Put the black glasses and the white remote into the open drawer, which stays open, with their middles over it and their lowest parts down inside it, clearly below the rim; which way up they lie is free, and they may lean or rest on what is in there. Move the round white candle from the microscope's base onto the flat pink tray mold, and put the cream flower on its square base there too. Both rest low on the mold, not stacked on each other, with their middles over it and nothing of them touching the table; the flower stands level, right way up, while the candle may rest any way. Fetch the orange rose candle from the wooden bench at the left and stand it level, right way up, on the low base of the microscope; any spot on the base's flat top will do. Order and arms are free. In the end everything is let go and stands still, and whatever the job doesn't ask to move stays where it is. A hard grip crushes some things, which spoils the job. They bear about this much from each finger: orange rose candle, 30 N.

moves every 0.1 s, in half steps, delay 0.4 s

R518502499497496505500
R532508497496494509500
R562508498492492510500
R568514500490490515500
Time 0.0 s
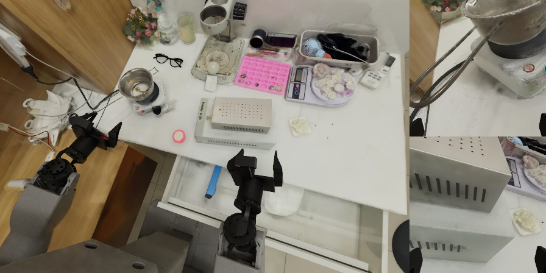C571 R522628280528535590593469483089e493635127 L399631313525536590588530464090e344634166

R575516500488490516500
R548510501494494508500
R544512509492494508485
R550516517487490514485
R574518519485490514492
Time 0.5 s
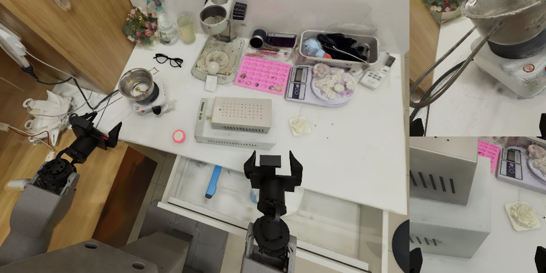C571 R533629280517542589597478492089e502634128 L399631313525536590588530464090e344634166

R563502518493496504500
R545508527491494506500
R535518538487490512500e574484544
R548526539484492511500e581476546
R555506535490496503500
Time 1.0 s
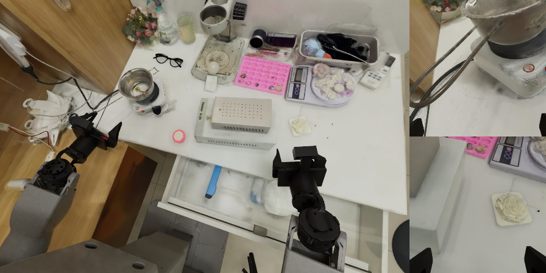C571 R545631282506551586599487501073e515632133 L399631313525536590588530464090e344634166

R538502531493496504500
R521510525493498506500
R516514522493498504500
R515510517e539480512
R512510513497498503500e539476508
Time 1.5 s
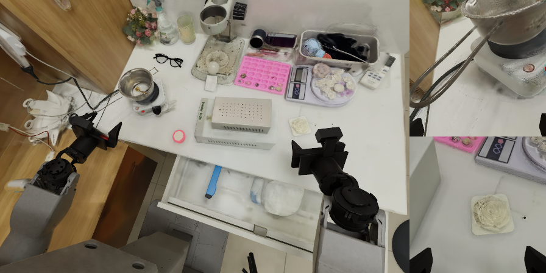C571 R558633290497559581599494508073e533627143 L399631313525536590588530464090e344634166

R519508509496498501500
R520508511
R512506513497500503500
R506508513e525484510
R504506507e522484504
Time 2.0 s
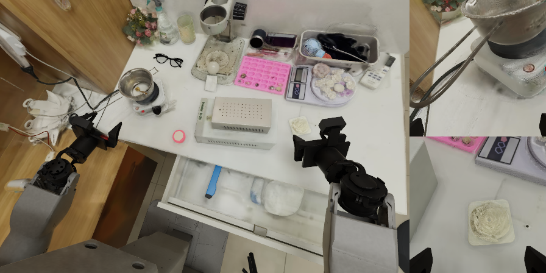C571 R560635294492563578599498511073e540624148 L399631313525536590588530464090e344634166

R511504501
R508502500
R502508501
R500510500
R500508500
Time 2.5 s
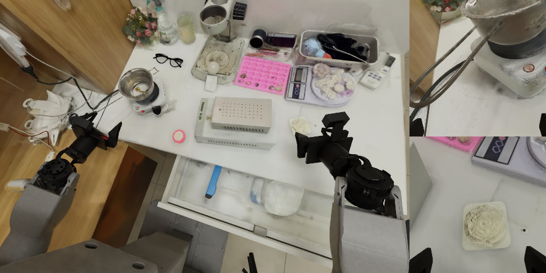C571 R562635296490564576599501513073e545621150 L399631313525536590588530464090e344634166

R500506500
hold
hold
hold
hold
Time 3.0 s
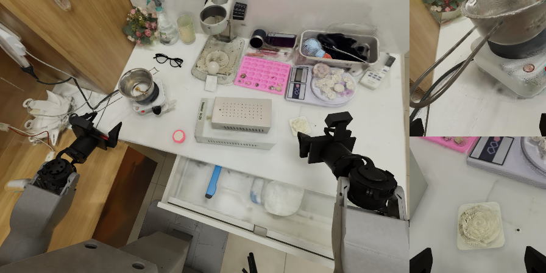C571 R563635296491564576599500512073e545621150 L399631313525536590588530464090e344634166

hold
R501508512
R502518522
R501530533498498501500e514496527
R503528534e516494527
R504524528
R508514523
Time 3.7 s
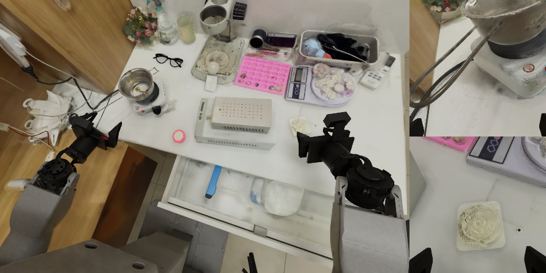C571 R562638297491564576599500512073e545621151 L399631313525536590588530464090e344634166

R501512520
R498512517e513492509
R497510511e516488504
R500508506
R508502508
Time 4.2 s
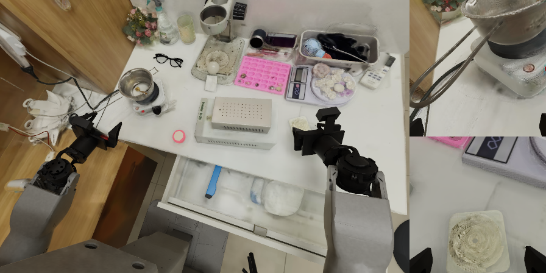C571 R563644304490565576599500513073e546621156 L399631313525536590588530464090e344634166

R505504511
R501506510
R498508509e514490505
R500504506e515488500
hold
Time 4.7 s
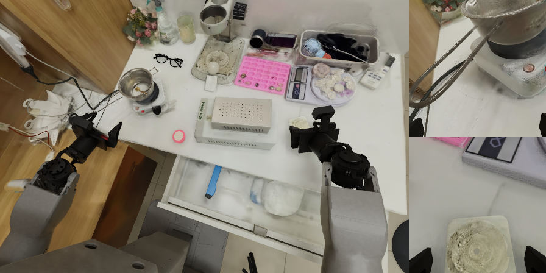C571 R562647306490565576599501513073e548620158 L399631313525536590588530464090e344634166

R508494500
R504494501
R502496499
hold
hold
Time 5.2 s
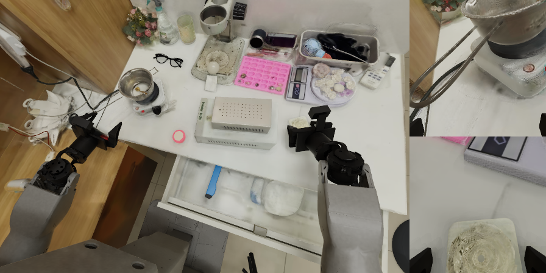C571 R561650307490565575599501513073e549619159 L399631313525536590588530464090e344634166

hold
hold
hold
R500500500500500500495
R500500500500500500495
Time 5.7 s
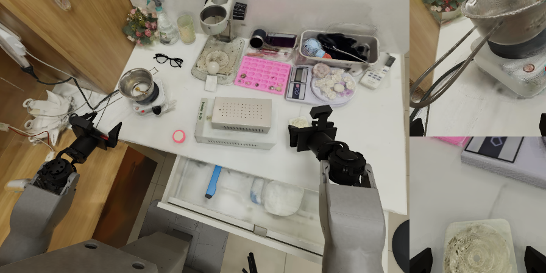C571 R562649307490565576599501513073e549619159 L399631313525536590588530464090e344634166

R500500500500500500492
R500500500500500500492
R500500500500500500492
R500500500500500500492
R500500500500500500492
R500500500500500500492
R500500500500502500492
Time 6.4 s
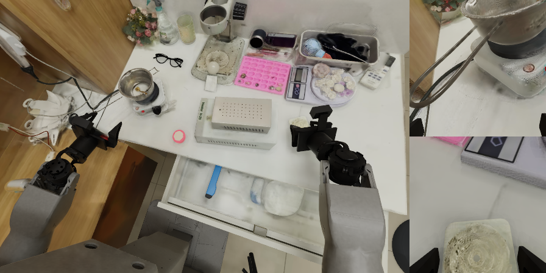C571 R562649307490565576599501513062e549619159 L399631313525536590588530464090e344634166

R500500500500500500492
R500500500500500500492
R500500500500500500492
R500502500500500500492
R498502501500500500492
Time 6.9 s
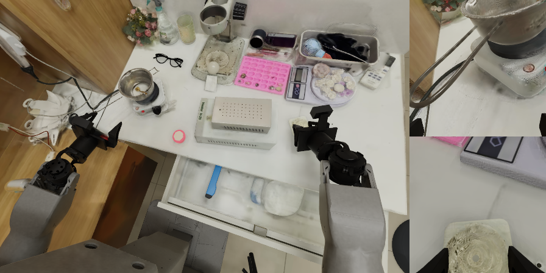C571 R562649307490565576599500512045e549619159 L399631313525536590588530464090e344634166

R500500500500500500492
R500500500500500500495
R500500500500500500495
R500500500500500500506
hold
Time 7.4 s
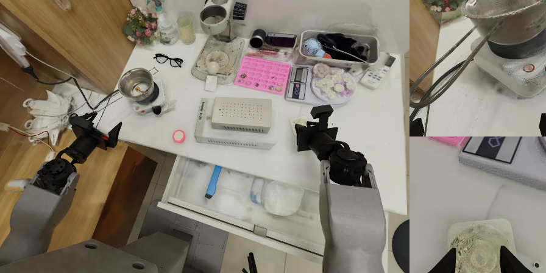C571 R562649307490565576599500512034e549619159 L399631313525536590588530464090e344634166

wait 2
R497496505
R496490509
R491474534500498500500
R486462556500496500500
R492466546e524484541
R493466550504494501500e524480543
R494472555502494499500
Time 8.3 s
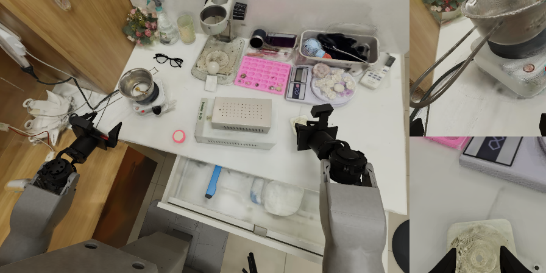C571 R562648308490565576599500512034e550619159 L399631313525536590588530464090e344634166

R491474567499494498500
R480462578502492499500
R476462579502490501500e513480579
R486468576502492501500e513476577
R488474576502492499500
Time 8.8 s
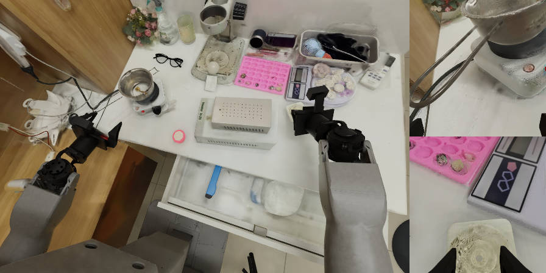C571 R559644318487565575599501516034e553617170 L399631313525536590588530464090e344634166

R489472580502490499500
R485472581502490499500
R476480581504490501500
R476492579504490501500
R481500565502492499500
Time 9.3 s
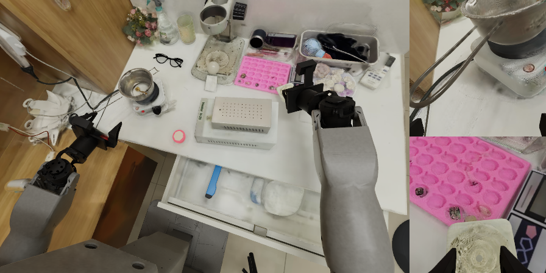C571 R553639337480566573597501525034e554613189 L399631313525536590588530464090e344634166

R484506554502494499500
R485508545502494499500
R491508536e495486535
R494512524502498499500e498490523
R496512518
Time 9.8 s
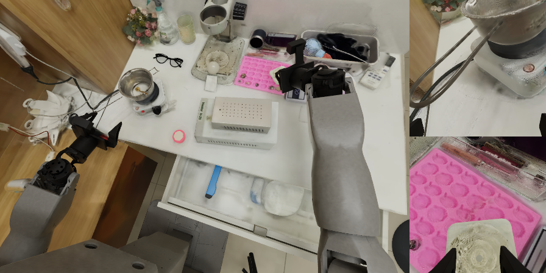C571 R547639354475565571594501533034e551610207 L399631313525536590588530464090e344634166

R502512514
R500514508
R496512507502498499500
R495510505
R497510505
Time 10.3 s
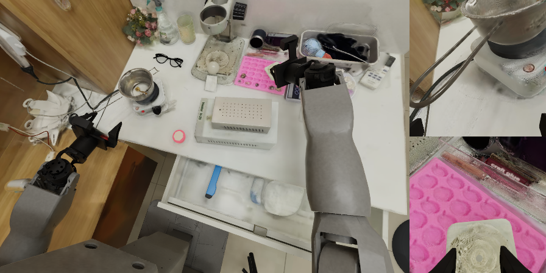C571 R546643360473565571594501535034e549608213 L399631313525536590588530464090e344634166

R499508504
R499506504
R499506502
hold
hold
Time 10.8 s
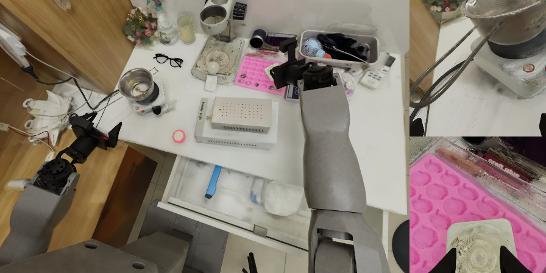C571 R546646361473564571593500535034e548609214 L399631313525536590588530464090e344634166

hold
hold
R498498501500498500529
R498498501500498500529
R500498500500500500520
hold
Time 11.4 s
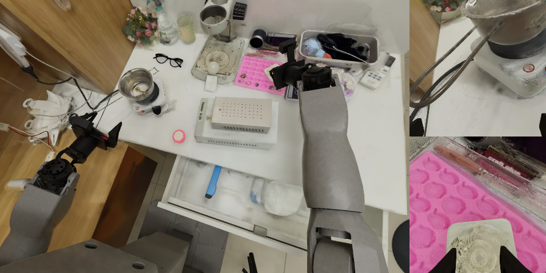C571 R546647361473564572593500536034e548609214 L399631313525536590588530464090e344634166

hold
hold
hold
hold
hold
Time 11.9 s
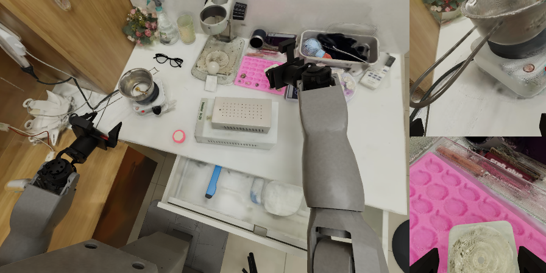C571 R545646362472564571593500536062e548609215 L399631313525536590588530464090e344634166

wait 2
R501488496
R501476489
R482454480498492492500
R470440473496488486500
R451448478495482483506
R435464489495480481506
R439470498496482485500
R434474499496482485500
R434480501497480482500
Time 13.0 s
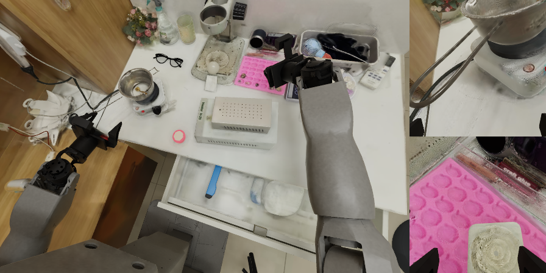C571 R541638358472567568591495541063e552606212 L399631313525536590588530464090e344634166

R441482504498482484500
R437484505496482486505
R433486506495480483505
R440486508498482484500
R436484509498482486500
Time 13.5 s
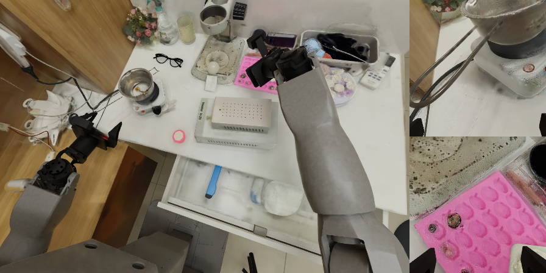C571 R525635356473575560581484556067e554602216 L399631313525536590588530464090e344634166

R442490508498482486500
R444492509499484488500
R463490508500490492500
R469492506500490494500
R472496504498492494500
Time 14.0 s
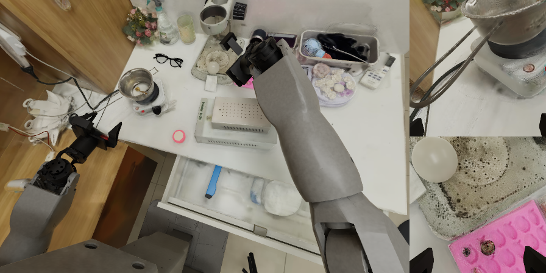C571 R510634356474581553569476569071e553598222 L399631313525536590588530464090e344634166

R474498503498492494500
R478496504499494496500e500484515
R478496504499494496500e502484514
R485494504501494496500
R489494505501496496500
